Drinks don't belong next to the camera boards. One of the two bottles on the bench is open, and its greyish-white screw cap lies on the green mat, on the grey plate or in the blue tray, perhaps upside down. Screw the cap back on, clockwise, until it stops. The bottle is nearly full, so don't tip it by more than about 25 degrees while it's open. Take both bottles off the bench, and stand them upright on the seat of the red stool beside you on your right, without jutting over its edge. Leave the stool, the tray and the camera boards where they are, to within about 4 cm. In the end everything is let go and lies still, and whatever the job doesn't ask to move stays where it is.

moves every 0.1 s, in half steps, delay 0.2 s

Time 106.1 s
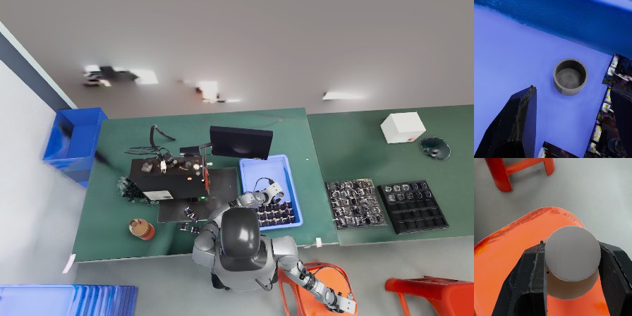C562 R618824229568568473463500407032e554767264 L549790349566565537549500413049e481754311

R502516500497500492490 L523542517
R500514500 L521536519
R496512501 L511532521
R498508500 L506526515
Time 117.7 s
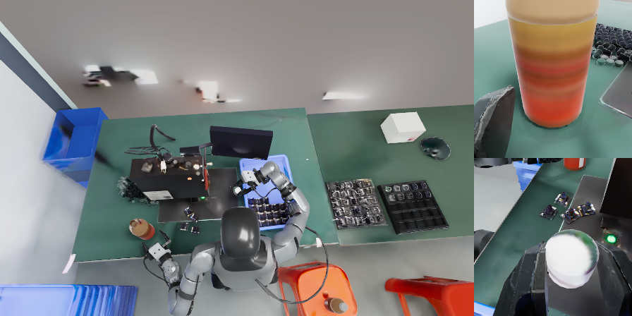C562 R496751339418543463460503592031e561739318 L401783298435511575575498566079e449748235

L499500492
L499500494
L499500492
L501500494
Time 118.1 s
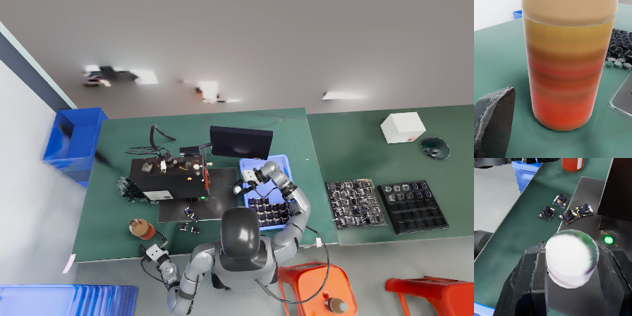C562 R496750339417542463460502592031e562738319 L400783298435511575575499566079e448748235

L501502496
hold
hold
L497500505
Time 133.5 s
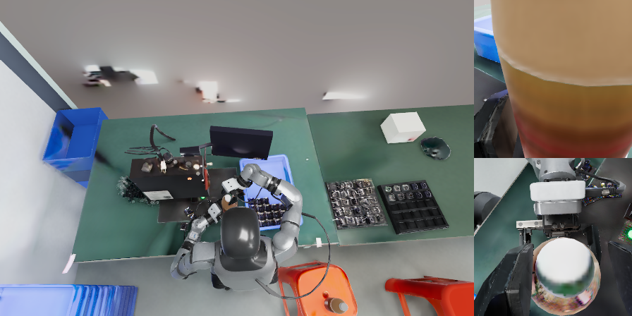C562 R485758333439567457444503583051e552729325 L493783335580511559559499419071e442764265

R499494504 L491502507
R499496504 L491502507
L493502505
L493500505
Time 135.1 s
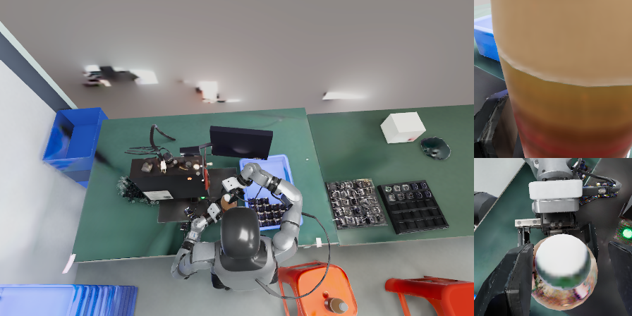C562 R486758334438567458445502584051e552728325 L492783336580511559559499419071e443765265

R503498492498498500460
R499500492496500501463
R499500494498500502469
R499500494498500502469
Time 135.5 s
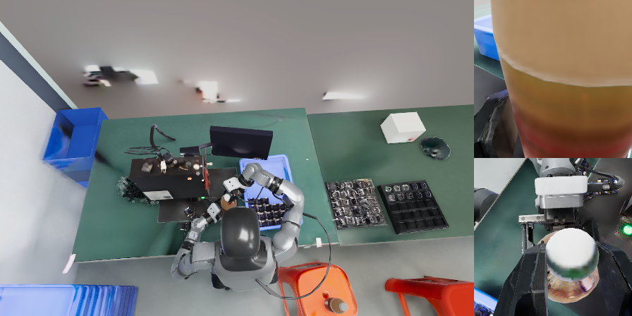C562 R487757333439568459445501584031e553727325 L492783336580511559559499420071e443765265

R499500494498498502469
R499502496496500501490 L500500500500498500490
R499504496
R498506498498516500490 L500500502500486500490
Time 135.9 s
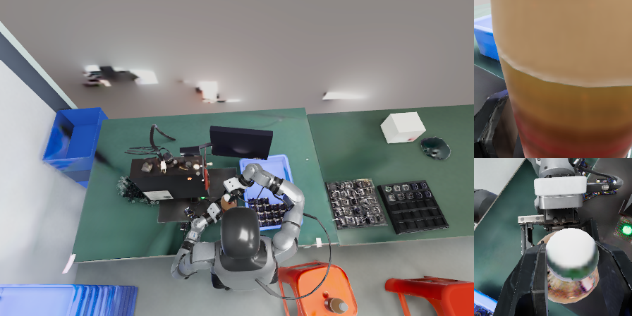C562 R487757333438568460446501584031e554728324 L492783336580511559560499420071e443765265

R498506500500530500490 L498500502500474498490
R498508500500542498490 L497500505500462500490
R500508502497548496490 L498500502500460500490
R502508502497552496490 L500500502500456500490
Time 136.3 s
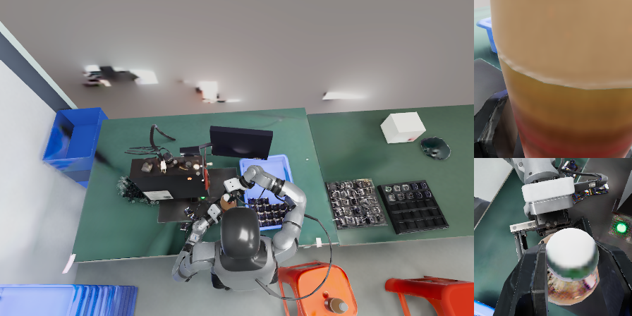C562 R486757334432567469458499591031e556728323 L491783337571511570570500429071e445765261

R504508501497552496490 L500500502500456500490
R504506501497552496490 L502498500500456500490
R504506501495552497490 L504498499500458498490
R506506499495542497490 L508498497500466498490
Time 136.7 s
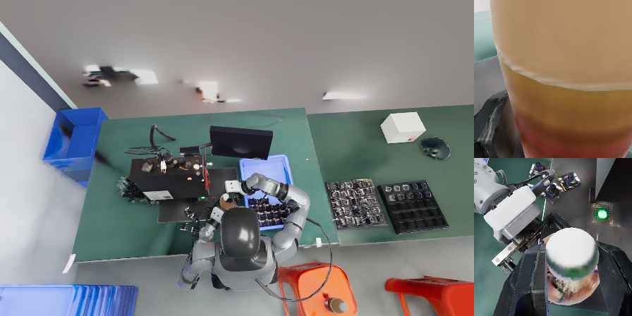C562 R485757335426566492489499599031e559731322 L489784338548512587587501451071e451766255

R508506499497534496490 L510498497500474498490e546506482
R510506501499520496490 L510500497500486498490
R508508499499508496490 L510500499
R506506499 L512500498
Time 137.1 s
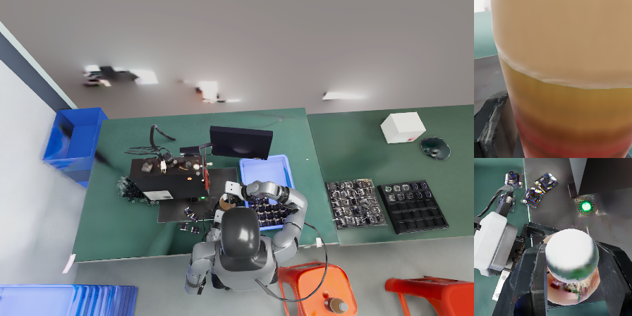C562 R485757335426566508511500599031e558735321 L489784338531511594595501468071e457767252

R506506499 L512500498
R506508499 L510500499
R506506499 L510500499
R504506499 L510500499
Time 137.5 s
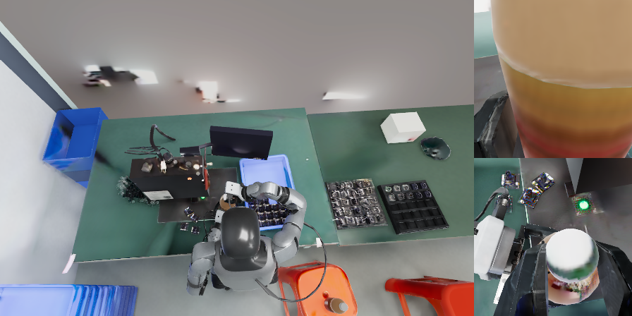C562 R486757335426567508511500599031e558736321 L489784338531511594595502468071e459767251

R504506499 L510500499
R504506499 L510500499
R504506499 L510500499
R504506499 L508500499
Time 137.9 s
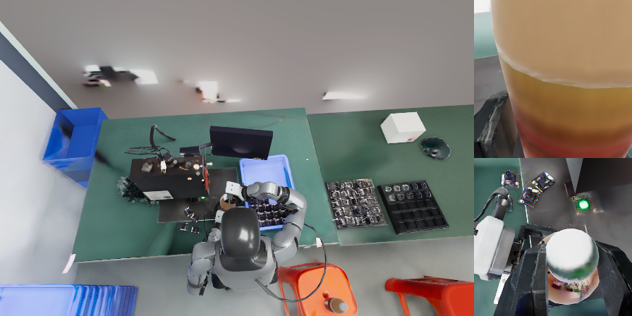C562 R486757335426567508511500599031e558736321 L489784338531511594595502469071e459767251

R502506500 L508500499
R502504500 L508500499
R502504500 L508500499
L508500499
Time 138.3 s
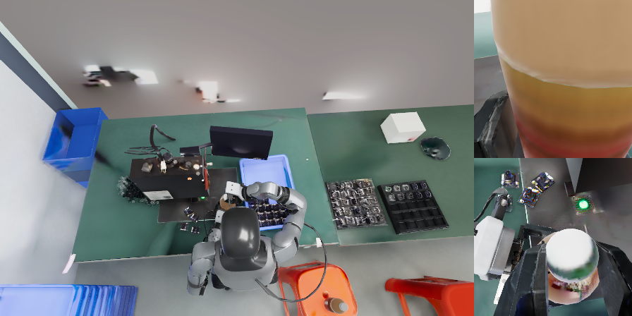C562 R486757335426567508511500599031e558736321 L489784338531511595595502469071e459767251

L508500499
L508500499
L508500499
L508500499500502498514
L508500499500502498509
L508500499500502498507
L510486499504504497500
L508486499504504497500
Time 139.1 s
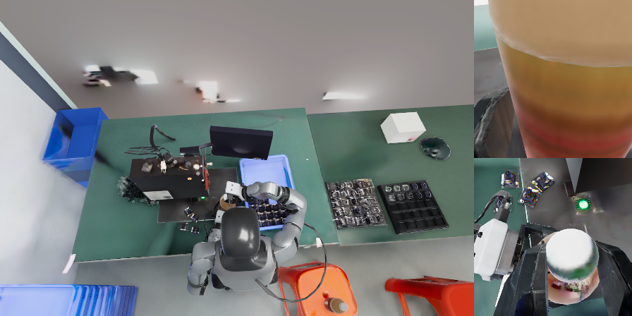C562 R486757335426567508511500599031e558736321 L489786338529514595595502470079e459768251

L504488499
L498494488502504498500
L493494479502506498500
R500494500500498498490 L483488462502516500500
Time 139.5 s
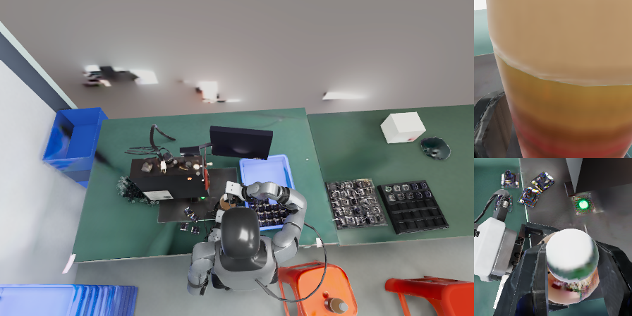C562 R486757335426567508511500599031e558735321 L489784338531512594595501469079e458767250

R500484498500496500490 L475484449500524500500
R502456498500488500490 L466478446502532498500
R501428496500480502490e508430511 L459476449502536498500
R518404487501484506490e524422501 L461478465504530497500
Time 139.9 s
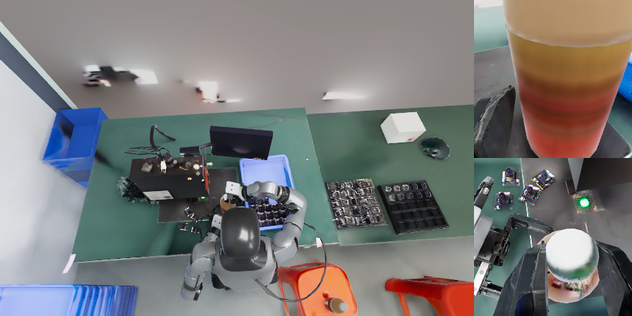C562 R488757334429570505508501600031e559732321 L486783329544513589589500455079e452762247

R523386479504488518490 L466484474502524498500
R558396454504500518490 L476494489502512498500
R588410439508510515490 L483500496
R612424446510518515490e615460381 L488502502
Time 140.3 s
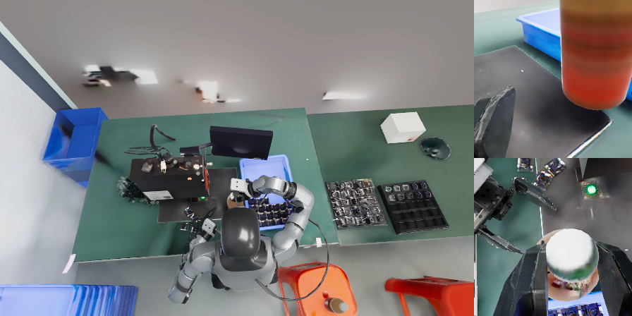C562 R497746331431573500505504600031e567722317 L482779323560510580580500440079e445756245

R623444455508518513490e606470350 L490502501
R626450491512518514490 L490504501
R619442516523512517490 L490504501
R635438544536520513490 L492504501
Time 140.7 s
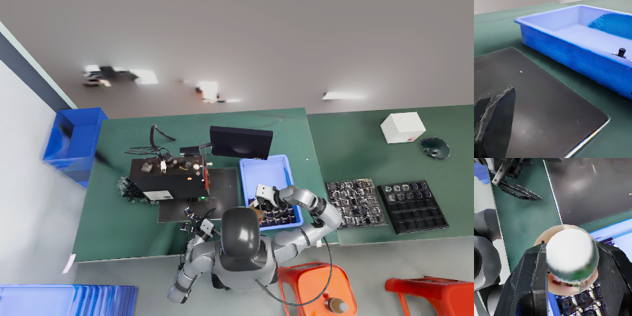C562 R523743320432573503521515597031e583720297 L481779323560510580580499440079e444755245

R654446547537528505490 L496502501
R661456528532532500490
R668466515529538494490e502484397
R666474491523542493490
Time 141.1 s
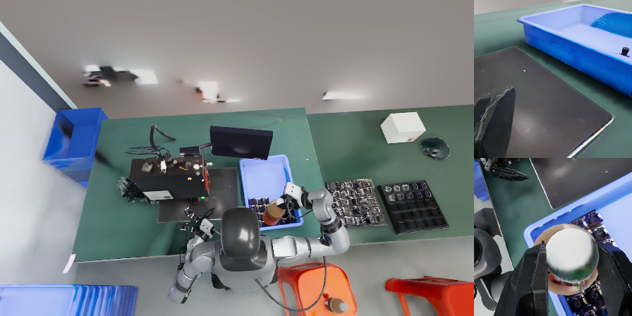C562 R548740325429568520537512592031e587725279 L481779323559510580581500441079e444755245

R661468484527542492490
R658464474529540492490
R655466466525540492490
R647472453521542493490
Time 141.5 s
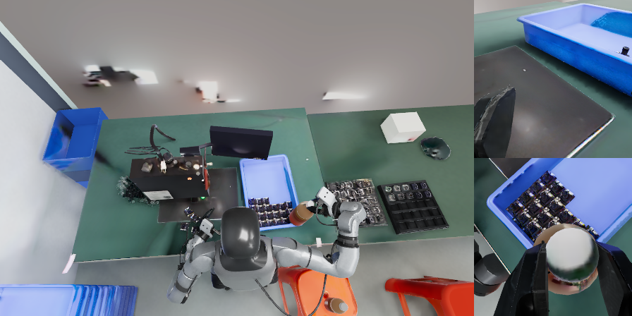C562 R578741320441570541564510576031e586720262 L481780323559510580581500441079e444755245

R644474446521544493490
R626494430519552491490
R612514418519562489490
R586538405517572490490
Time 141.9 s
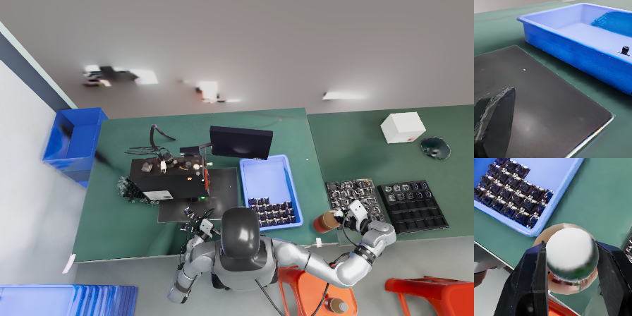C562 R605742306461570560587506549031e581713252 L481780323559510580581500441079e444755245

R570558393509578491490
R559570389503580492490
R556574393501576490490e445526441
R549586404501570490490
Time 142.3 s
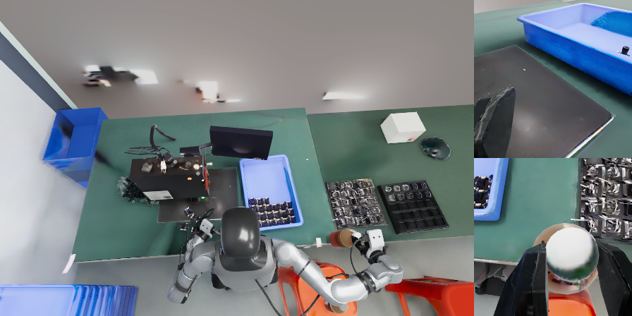C562 R616752288493568573600505505031e575717242 L481780323559510580581500441079e444755245

R544598407503568490490
R536608424502562488490
R532618427498558486490
R531614433496562486490
